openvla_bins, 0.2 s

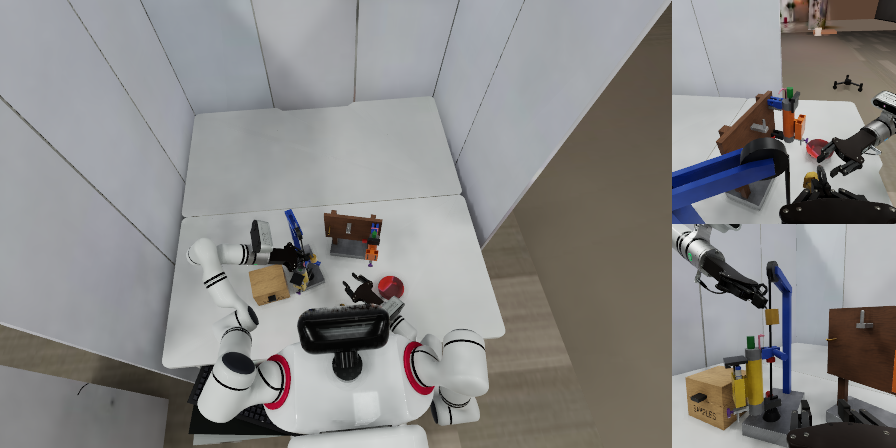R 50 193 1260, -67 -57 47, 73 -60 32, 37. L -94 106 1162, 80 9 59, 23 86 -45, 3. Camera 1326, -2 -50 -87

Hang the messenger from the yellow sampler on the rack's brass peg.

122 125 129 117 140 132 143 141 131 125 131 126 113 0
